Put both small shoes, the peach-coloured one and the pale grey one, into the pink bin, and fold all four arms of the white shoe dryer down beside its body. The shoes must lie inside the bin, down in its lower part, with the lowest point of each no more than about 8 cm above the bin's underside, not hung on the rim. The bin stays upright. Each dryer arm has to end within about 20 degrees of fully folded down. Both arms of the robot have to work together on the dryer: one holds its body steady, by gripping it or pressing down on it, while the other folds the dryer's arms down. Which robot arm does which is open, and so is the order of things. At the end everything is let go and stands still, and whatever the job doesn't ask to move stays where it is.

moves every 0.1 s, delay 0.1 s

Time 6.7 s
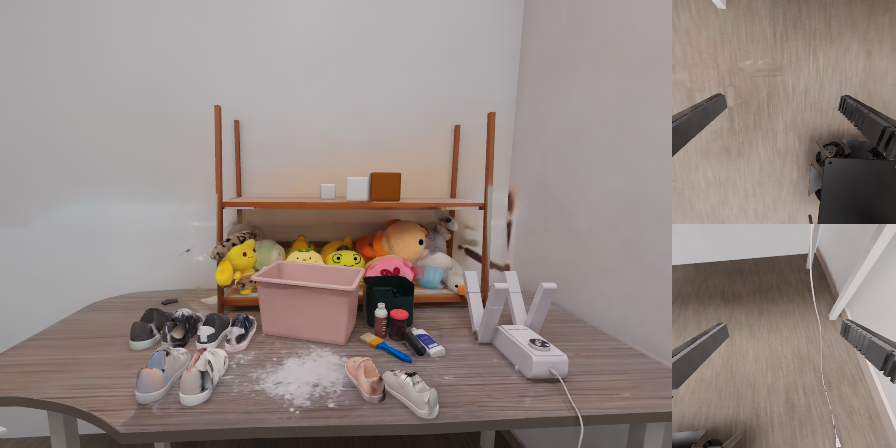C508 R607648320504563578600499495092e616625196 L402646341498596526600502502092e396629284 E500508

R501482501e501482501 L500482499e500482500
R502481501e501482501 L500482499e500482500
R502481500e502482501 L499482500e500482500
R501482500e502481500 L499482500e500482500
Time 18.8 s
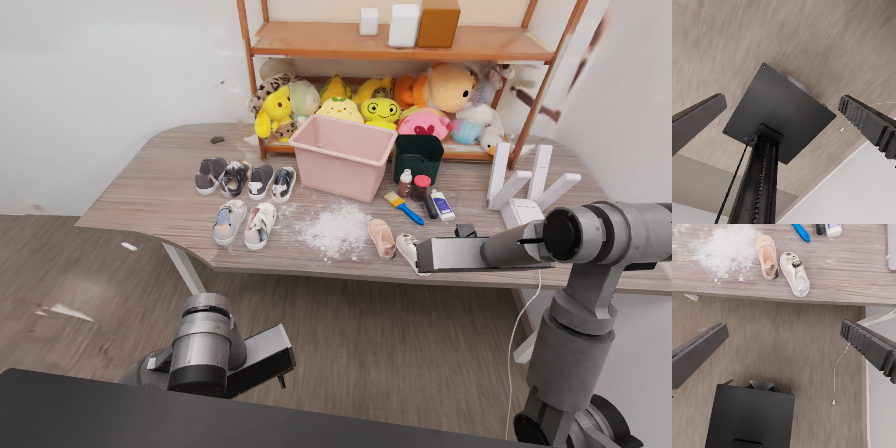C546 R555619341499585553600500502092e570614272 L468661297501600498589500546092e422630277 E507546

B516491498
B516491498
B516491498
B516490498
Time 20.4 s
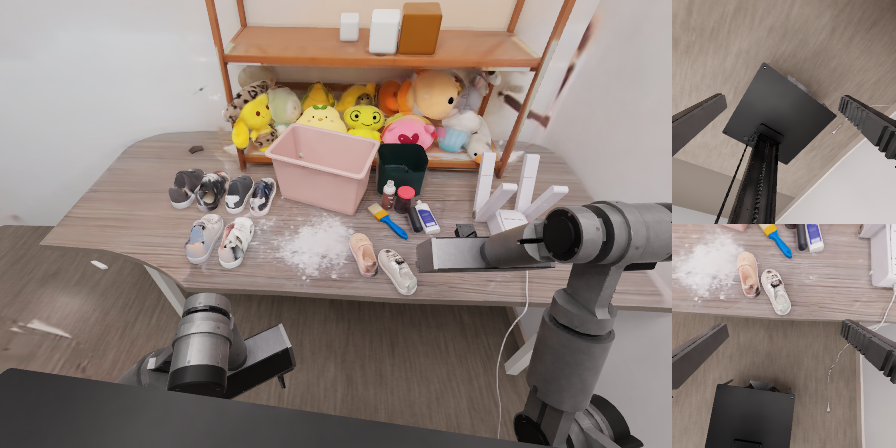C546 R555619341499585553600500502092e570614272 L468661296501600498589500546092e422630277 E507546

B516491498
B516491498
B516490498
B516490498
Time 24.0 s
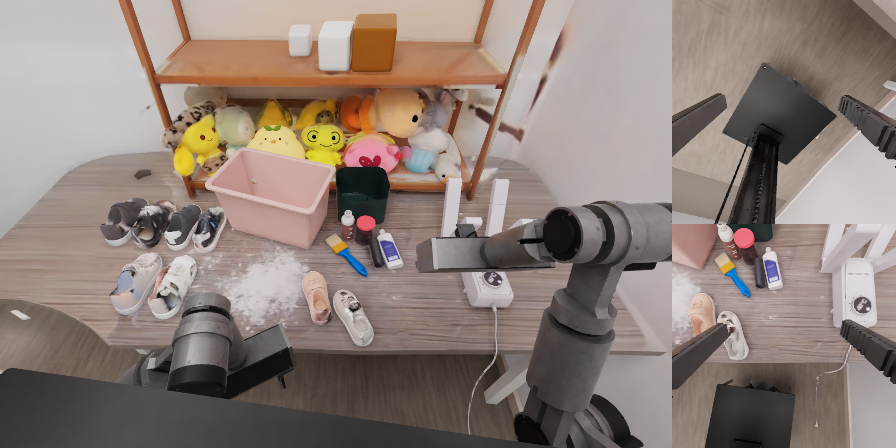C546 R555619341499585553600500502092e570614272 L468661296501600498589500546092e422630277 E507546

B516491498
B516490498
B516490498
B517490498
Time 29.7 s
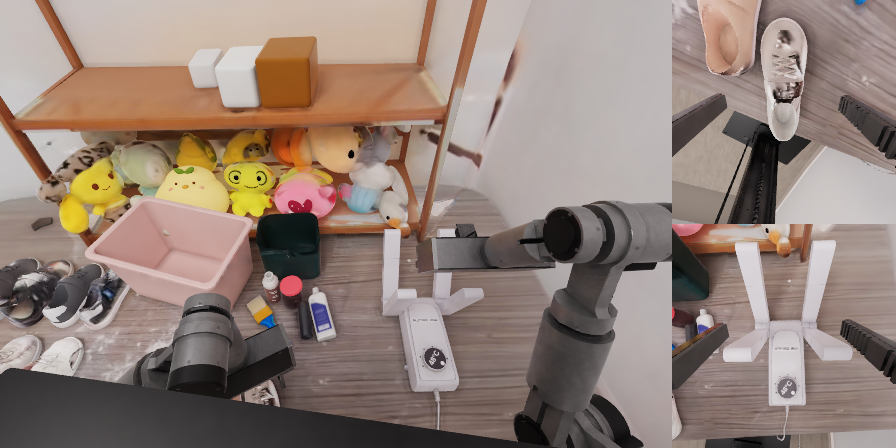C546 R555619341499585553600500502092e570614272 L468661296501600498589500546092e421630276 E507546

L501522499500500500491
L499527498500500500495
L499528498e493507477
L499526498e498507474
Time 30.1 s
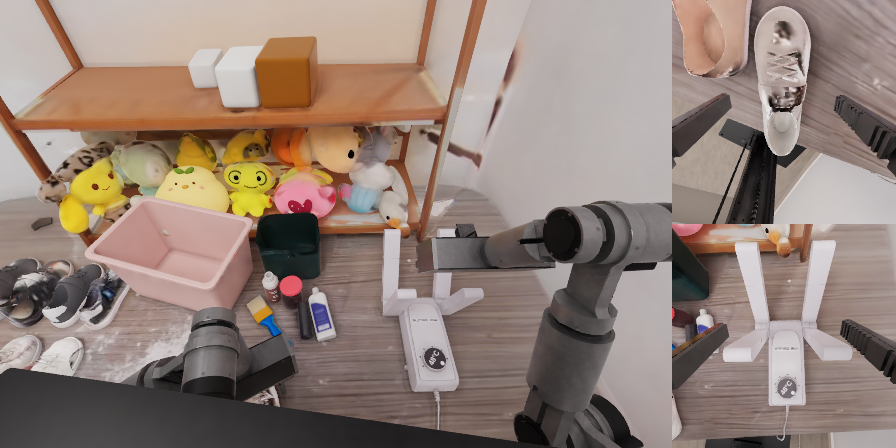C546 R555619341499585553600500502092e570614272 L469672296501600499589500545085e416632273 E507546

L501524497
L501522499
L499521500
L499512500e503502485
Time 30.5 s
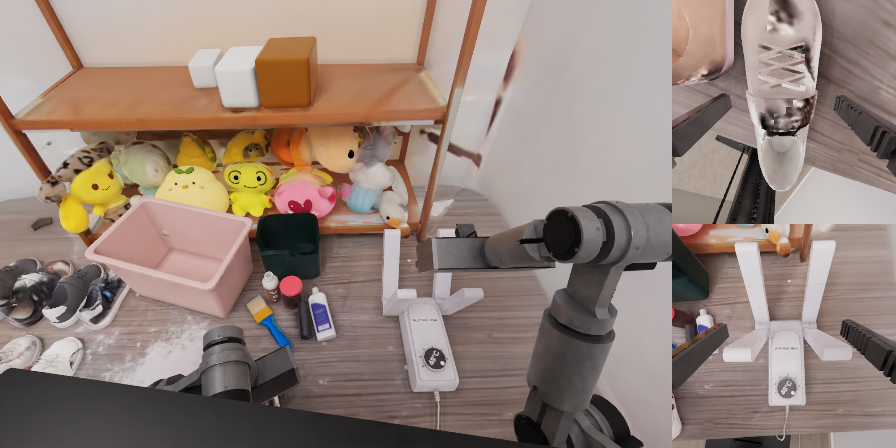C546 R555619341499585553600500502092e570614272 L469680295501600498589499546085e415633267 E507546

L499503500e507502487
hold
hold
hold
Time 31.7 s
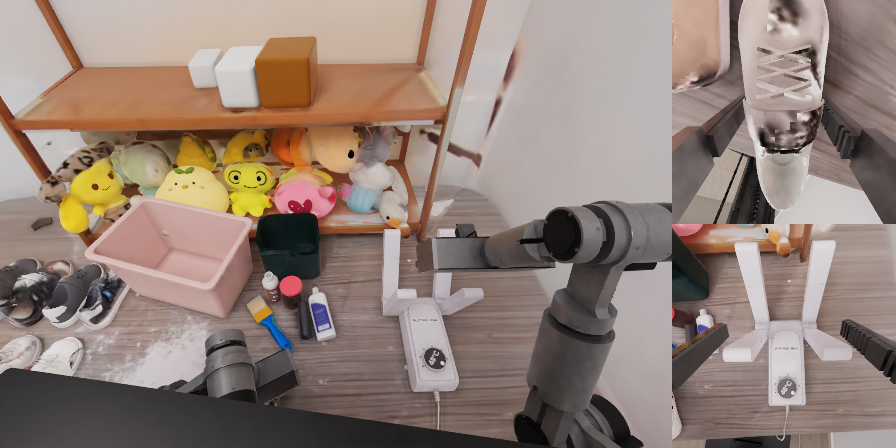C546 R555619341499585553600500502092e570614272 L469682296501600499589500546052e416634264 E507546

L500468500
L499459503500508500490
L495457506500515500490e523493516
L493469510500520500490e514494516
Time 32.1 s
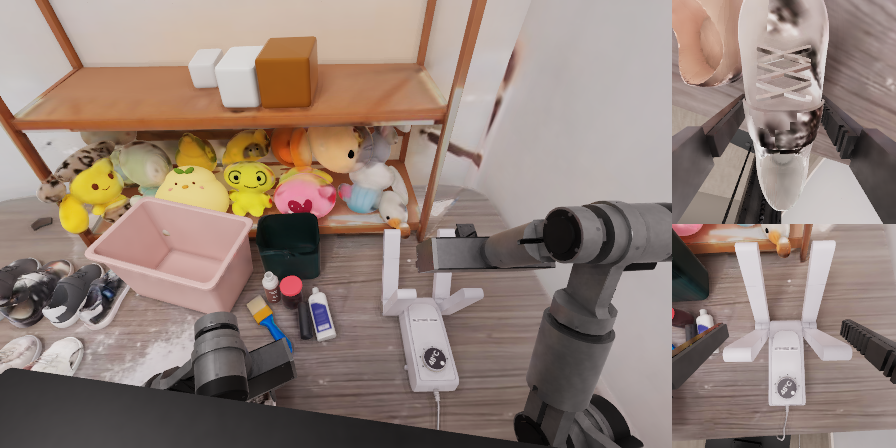C546 R555619341499585553600500502092e570614272 L468669296500600498592500538052e420633268 E507546

L493482510500523500490
L491487511500524500490
L491489512500524500490
L490487513500524500490
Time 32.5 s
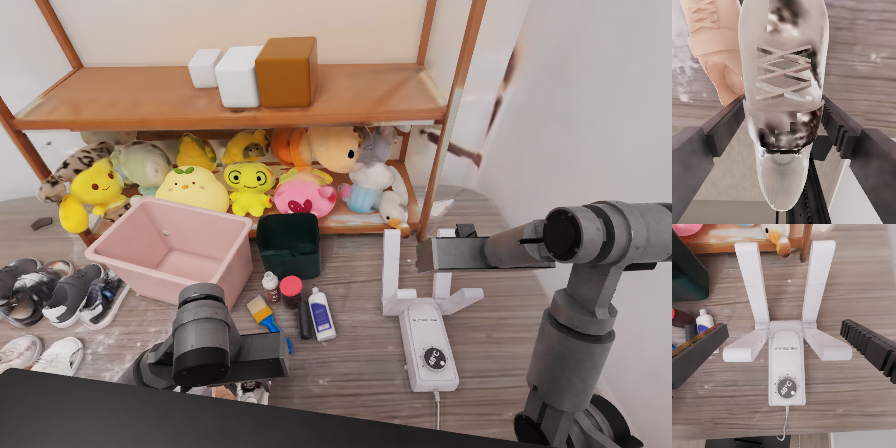C546 R555619341499585553600500502092e570614272 L465661301500600498600500505052e422630276 E507546

L489484513501524500490
L489478514501524500490
L488474515500524500490
L487465517500525500490
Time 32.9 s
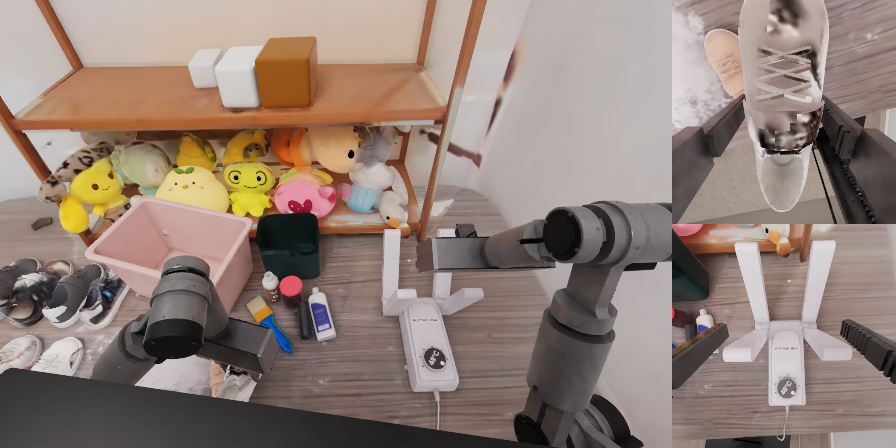C546 R555619341499585553600500502092e570614272 L461654306500600499595500469052e418626287 E507546

L486459518500525500490
L485456520501524500490
L484456520501524500490e492466542
L475462530500521500490e469462544
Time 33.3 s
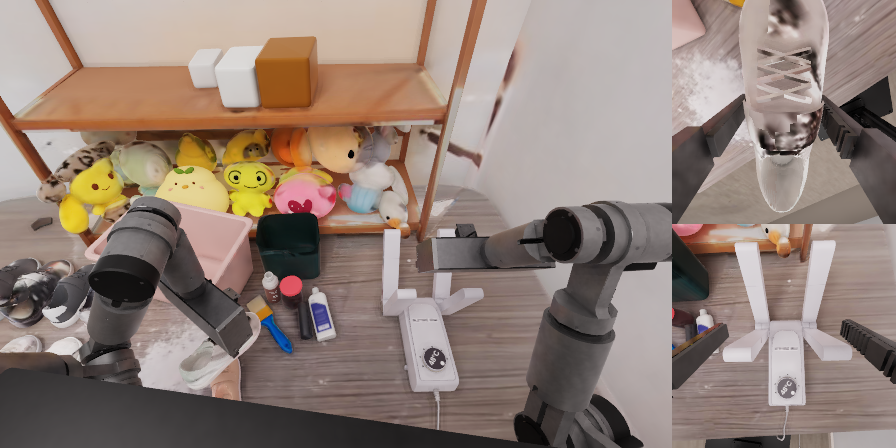C546 R555619341499585553600500502092e570614272 L454635314500600499574500433052e416615302 E507546

L466468541500519500490
L460483548501510500490
L458496550501503500490e436470513
L456501550500501500490e437469507
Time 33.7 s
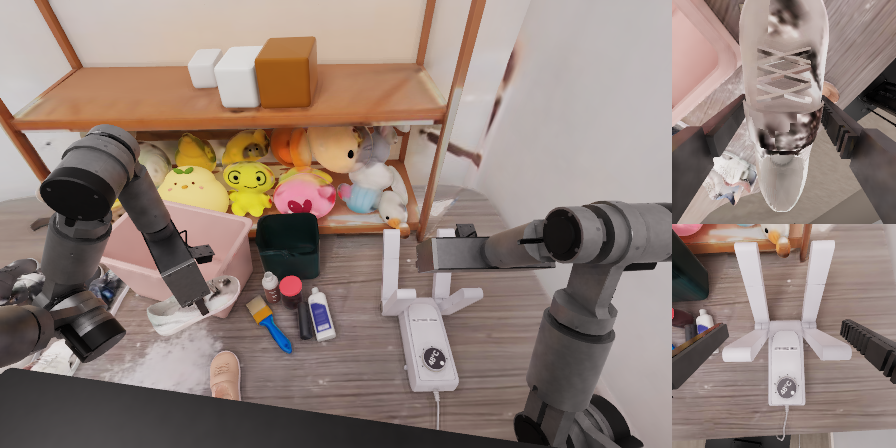C546 R555619341499585553600500502092e570614272 L441628330500600499560500420052e403603313 E507546

L455502551
L456502551500500500490
L456502550501501501490
L457501550
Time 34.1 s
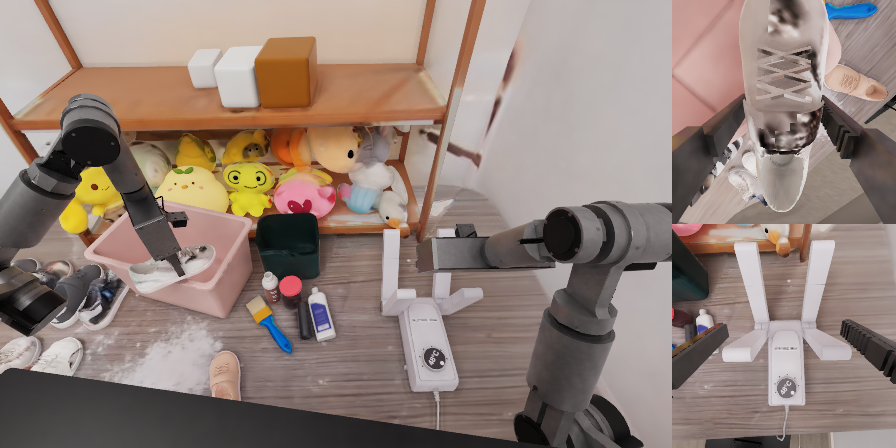C546 R555619341499585553600500502092e570614272 L421629355500600499558499418052e383591316 E507546

L457502550500500500490
L457502549500501500490
L458501549
L467500540
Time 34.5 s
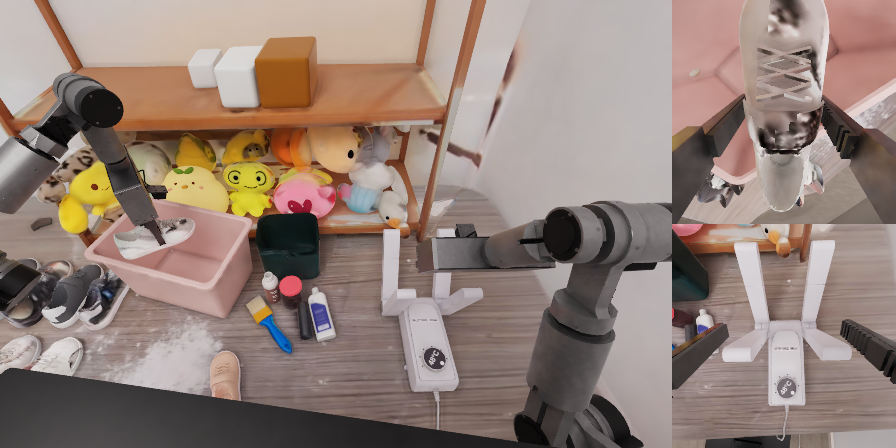C546 R555619341499585553600500502092e570614272 L406630373500600499556499417052e378582318 E507546

L474499531500500500490
L486498516
L498498505
hold
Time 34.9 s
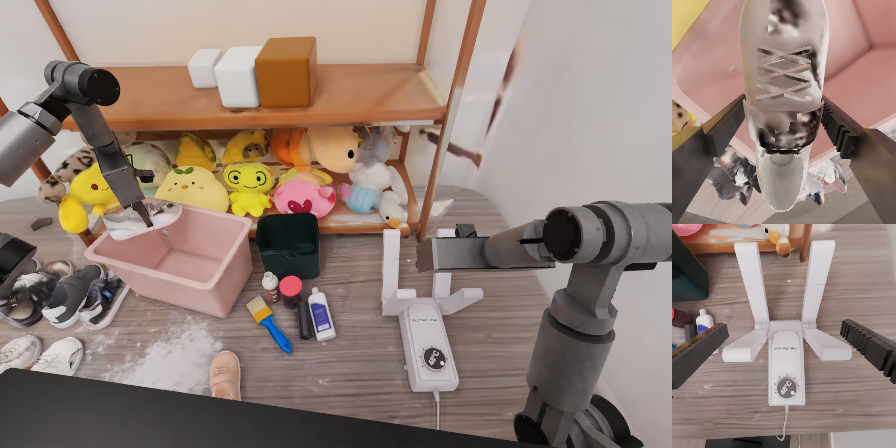C546 R555619341499585553600500502092e570614272 L396630384499600500557500418052e379575321 E507546

hold
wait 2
L502513497
L503527494
L504541492500501500490
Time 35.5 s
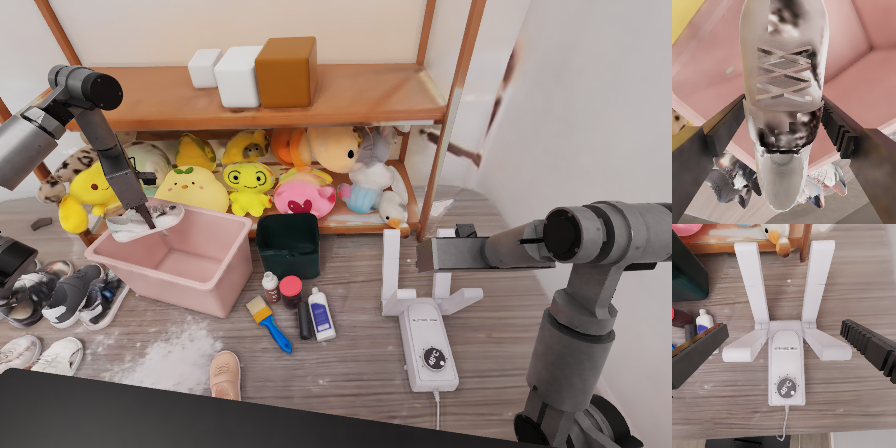C546 R555619341499585553600500502092e570614272 L397634384500600500556500417052e379577320 E507546

L504550491
L502553494
L500553497
L500552499
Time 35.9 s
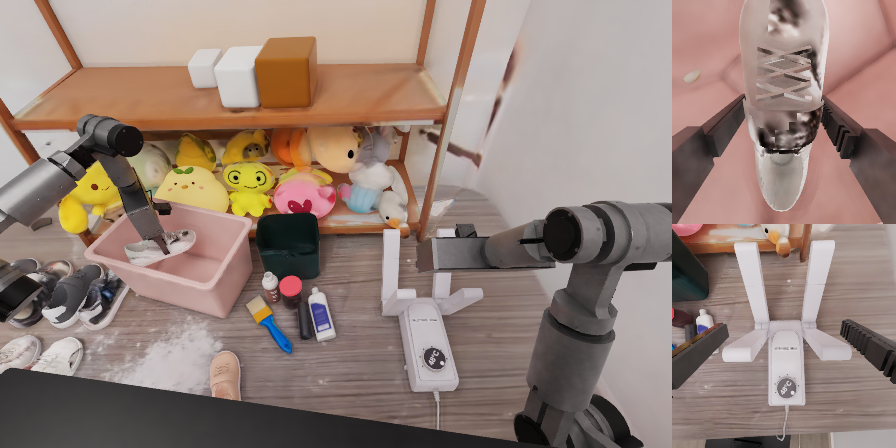C546 R555619341499585553600500502092e570614272 L399654381500600500556500417052e378587316 E507546

L500551499
L501541499
L501531499
L500524500
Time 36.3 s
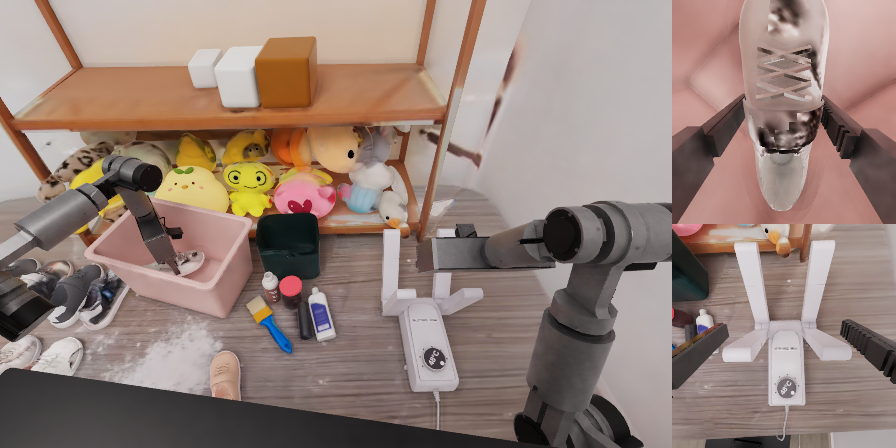C546 R555619341499585553600500502092e570614272 L398674381500600499556500417052e381594314 E507546

L500521500
L500512499
L501503500
hold
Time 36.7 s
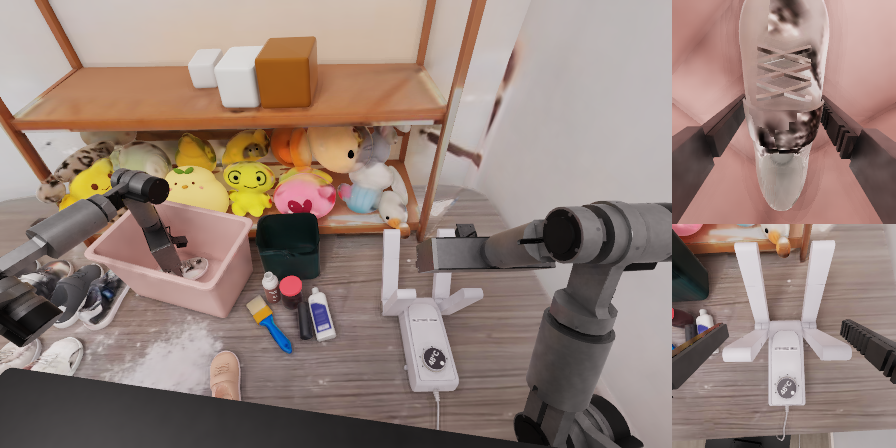C546 R555619341499585553600500502092e570614272 L399681381500600500557500418052e383596313 E507546

hold
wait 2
L500499500500500500518
L500498500500500500518
L500498500500500500515
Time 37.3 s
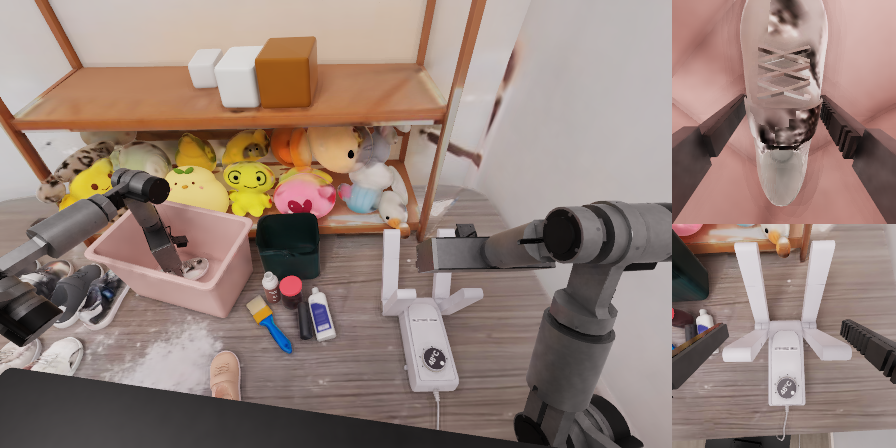C546 R555619341499585553600500502092e570614272 L399680381500600500556500417067e383596313 E507546

hold
hold
hold
L500483500
L500466500
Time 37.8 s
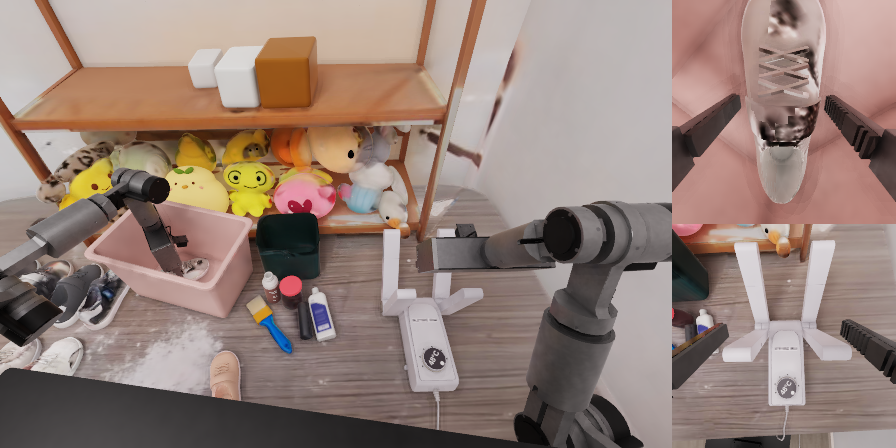C546 R555619341499585553600500502092e570614272 L399679381500600500556500417069e382595314 E507546

L499448500
L499437500
L499432501
L499431501
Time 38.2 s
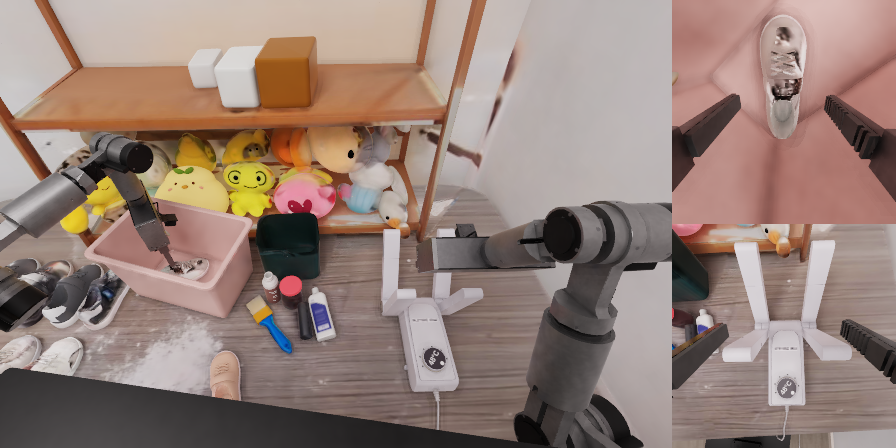C546 R555619341499585553600500502092e570614272 L399657381499600499556500417069e379589315 E507546

L505434494500497500500
L511437487501493500500
L521462470501484500500
L530485456500477500500
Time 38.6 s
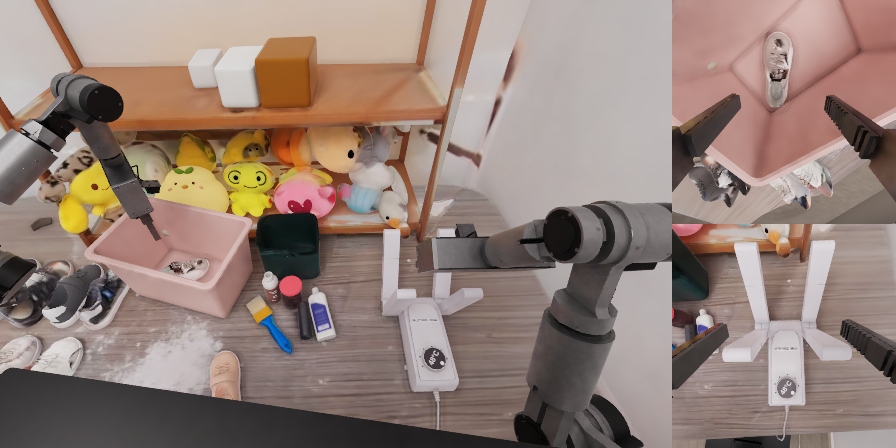C546 R555619341499585553600500502092e570614272 L402631376499600501564501423069e377582318 E507546

L533499449499476500500
L534502450500476500500
L534504450500477500500
L534503451500477499500
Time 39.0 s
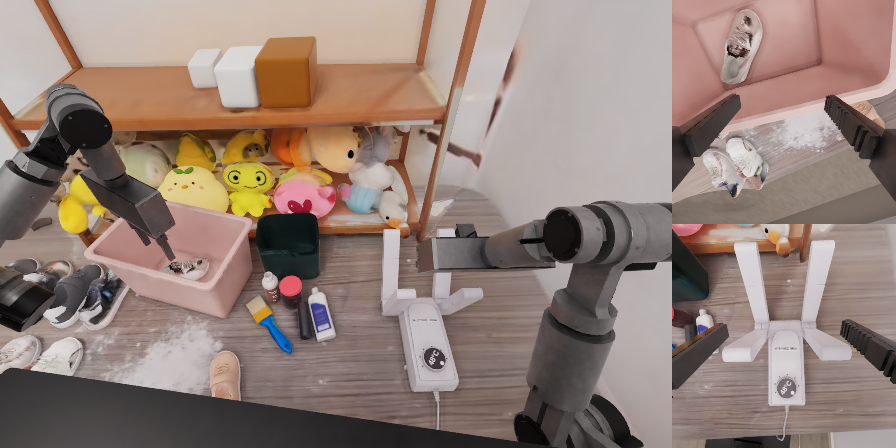C546 R555619341499585553600500502092e570614272 L415629355499600500587501451069e382593314 E507546

L535505451500476499500
L535507450500476500500e525524490
L534517452500477500500e517523486
L531526454500478500500
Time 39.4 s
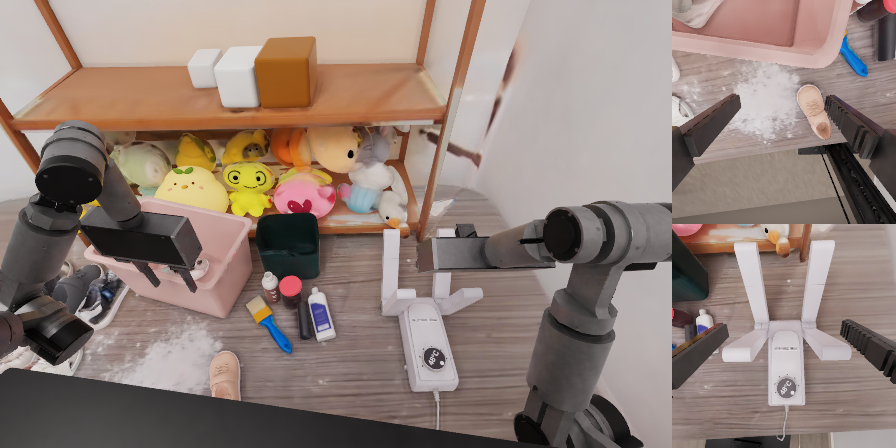C546 R555619341499585553600500502092e570614272 L429632335500600500599500487069e392606309 E507546

L527536460500481499500
L523542466500485499500e498525470
L519547470499486500500e490521469
L517549472499487500500
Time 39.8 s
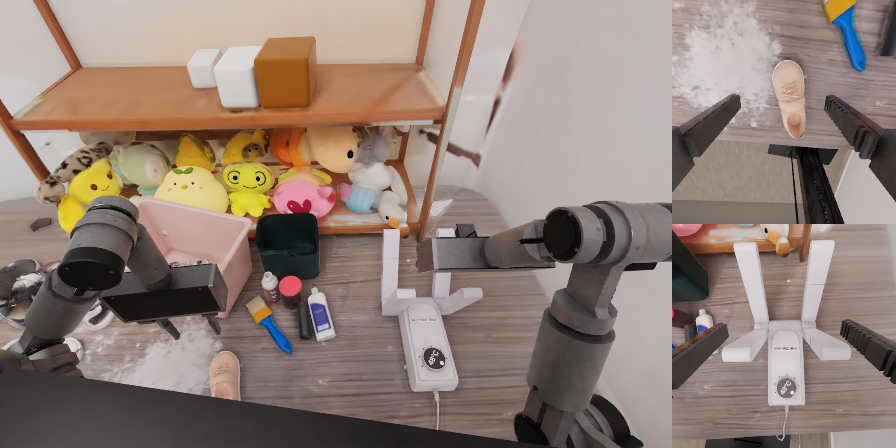C546 R555619341499585553600500502092e570614272 L440647319501600500599499514069e396618297 E507546

L515542476500489500500
L512534480500491500500
L506518490500495500500
L501505497
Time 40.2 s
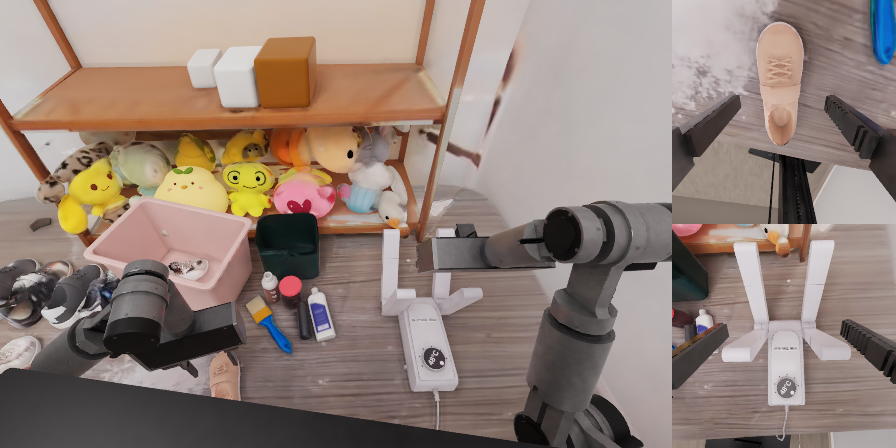C546 R555619341499585553600500502092e570614272 L446663310501600500596499529069e394625286 E507546

hold
hold
hold
L498513500500500500516
L496527501500500500516
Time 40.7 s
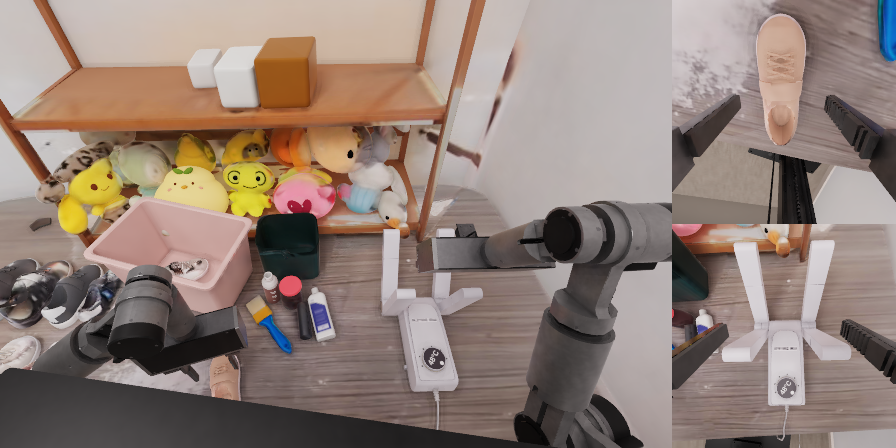C546 R555619341499585553600500502092e570614272 L446665309501600500596499529073e394625284 E507546

L496531500499500501508
L499529500e497506483
L500527500e499507481
L500527499
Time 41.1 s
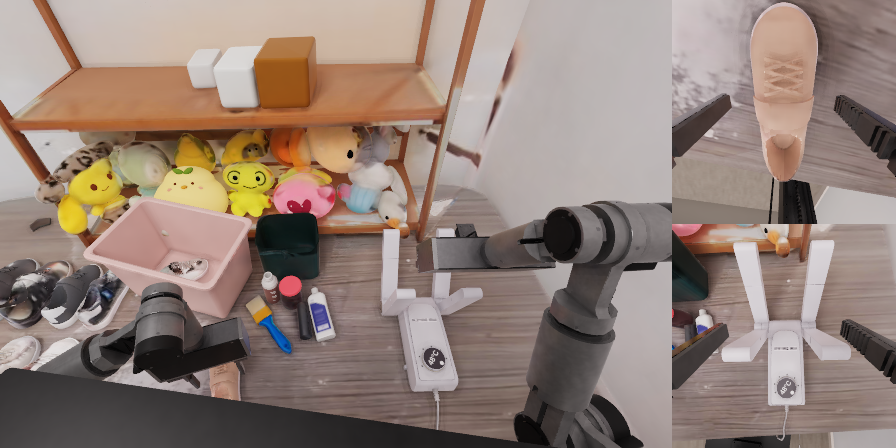C546 R555619341499585553600500502092e570614272 L445677310500600499596500530085e390627279 E507546

L499515499
L499503499
hold
hold
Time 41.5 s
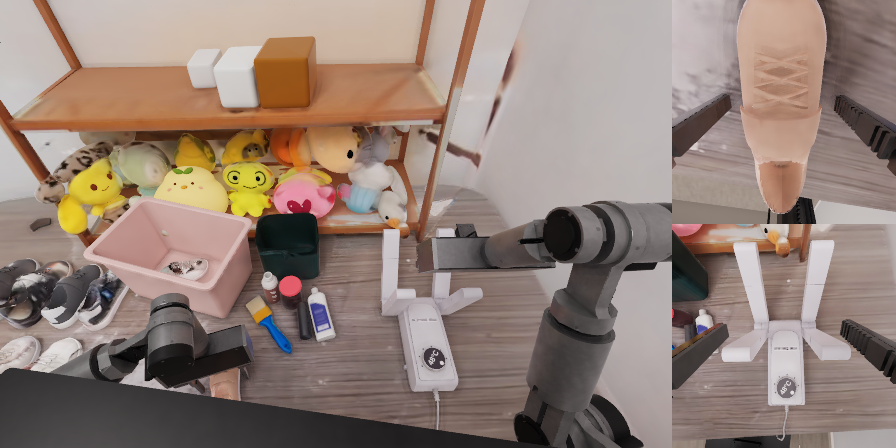C546 R555619341499585553600500502092e570614272 L445682310500600499595500530085e389628276 E507546

hold
L500500500500500500460
L500500500500500500460
L500500500500500500460
L500500500500500500460
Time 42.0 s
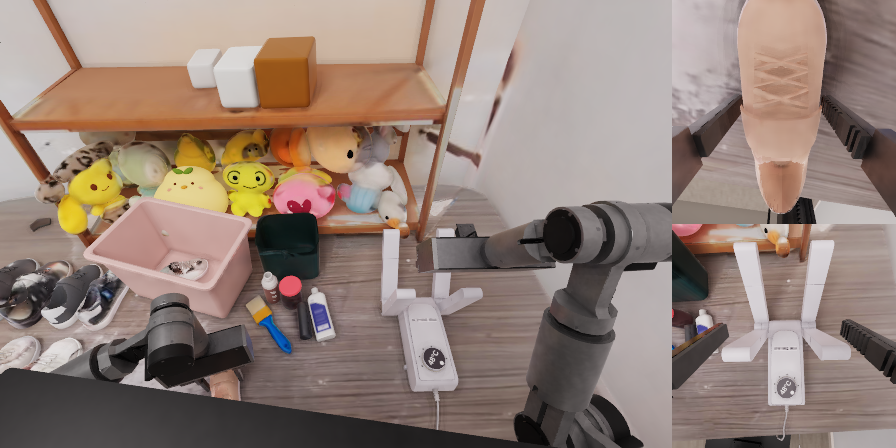C546 R555619341499585553600500502092e570614272 L445682310500600499595500530058e389628276 E507546

L500500500500500500460
L500499500500500500460
L500499500500500500460
L500483500
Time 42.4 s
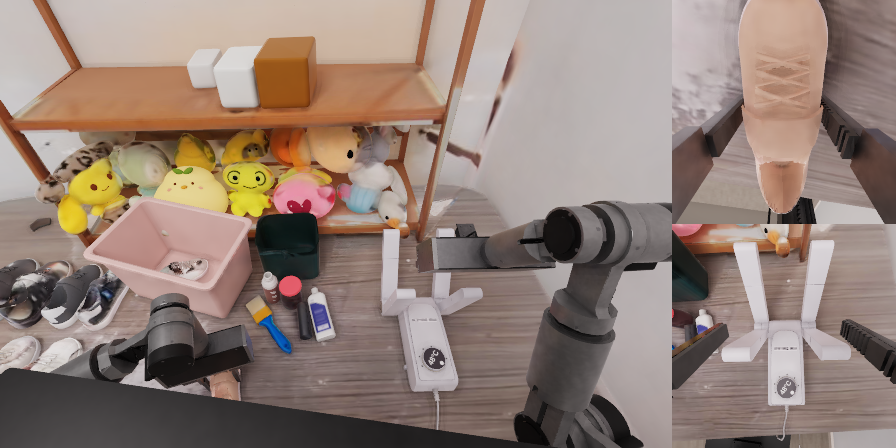C546 R555619341499585553600500502092e570614272 L445682310500600499595500530053e390627277 E507546

L500466500
L500450502501508499490
L500440502500516499490
L500446503500522500490e520488533
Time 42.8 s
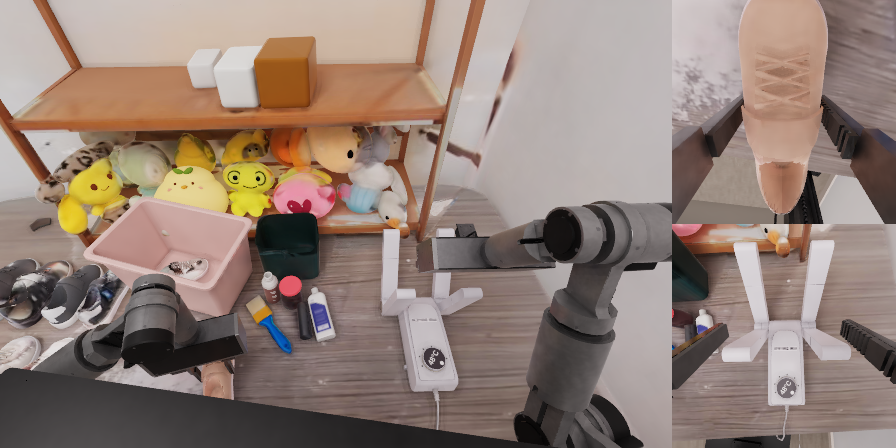C546 R555619341499585553600500502092e570614272 L444667310500600499597500522053e393626283 E507546

L500456504501525500490e516486531
L500464503501525500490
L499469504500525500490
L499472504500525500490
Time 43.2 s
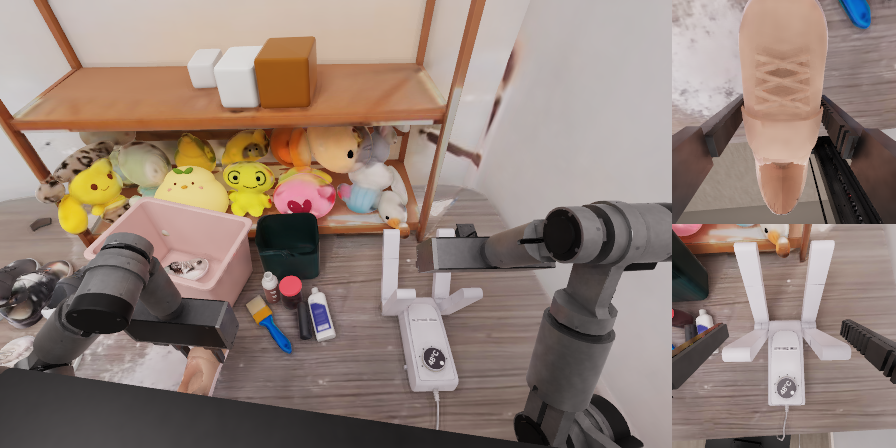C546 R555619341499585553600500502092e570614272 L444649311500600500599500486053e398620295 E507546

L499473503500525500490e493473531
L499473503500526500490e488469532
L498473505501526500490
L497474509501525500490
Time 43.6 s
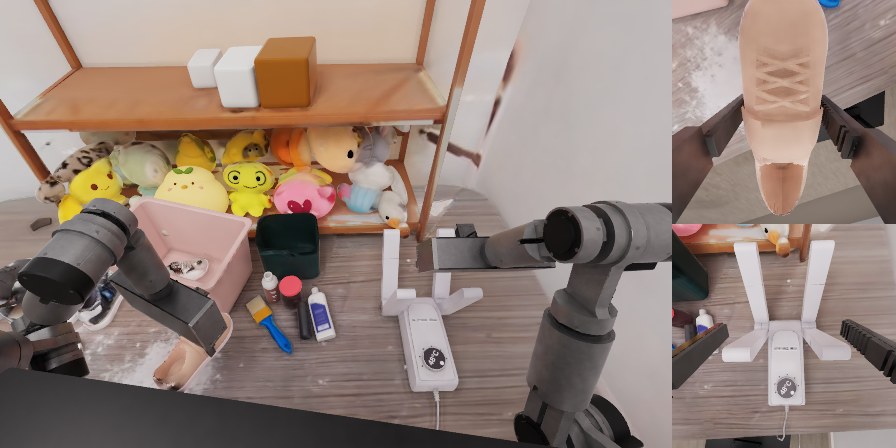C546 R555619341499585553600500502092e570614272 L444638312500600499587500450053e396609307 E507546

L495474513500525500490e485465525
L489479530500521500490e472461521
L483483546501518500490
L478493556501510500490
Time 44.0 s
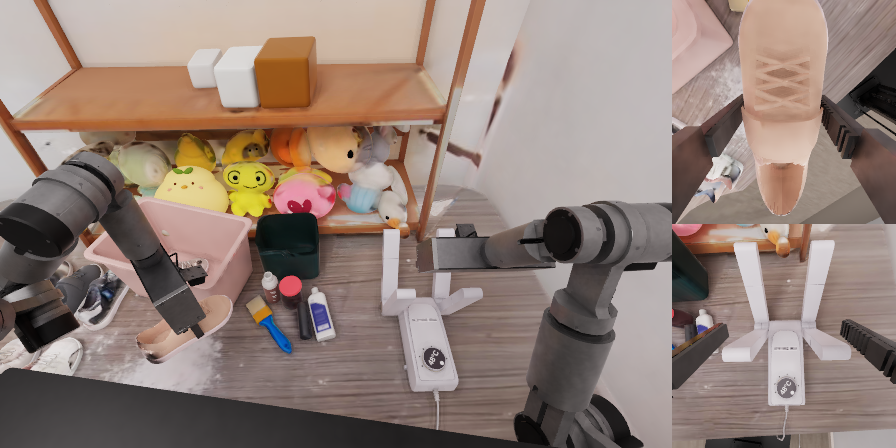C546 R555619341499585553600500502092e570614272 L441629321500600500563499422053e390597315 E507546

L476500562
L475503564500500500490
L476503564500501500490
L476503563
